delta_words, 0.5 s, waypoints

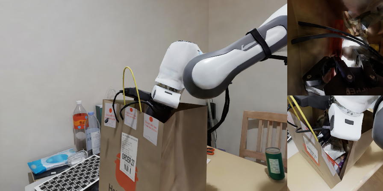R -14 257 544, -39 92 -3, 68 31 67, 39. Camera 491, -1 15 99, 100 4 0

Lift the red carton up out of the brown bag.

R down 9 near 2 tipnear 1 cw 2 tipright 1
